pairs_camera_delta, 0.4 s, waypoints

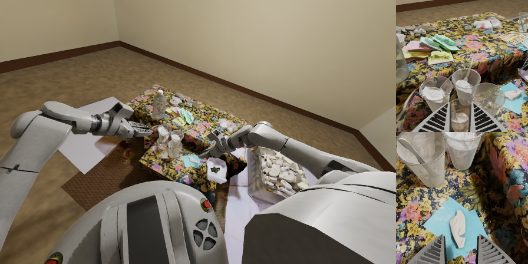R 25 137 827, -57 36 74, 57 -48 67, 40. L -247 -8 673, 41 8 91, 69 61 -37, 22. Base. Head -26 48. Camera 767, 24 -69 -68

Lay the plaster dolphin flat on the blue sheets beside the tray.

R: position x=+13 y=+7 z=-14 rotation rx=-0.6 ry=+0.1 rz=-0.8 grip=+2 | L: position x=+0 y=+0 z=+0 grip=+2 | base forward=+0 left=+0 turn_left=+0.0
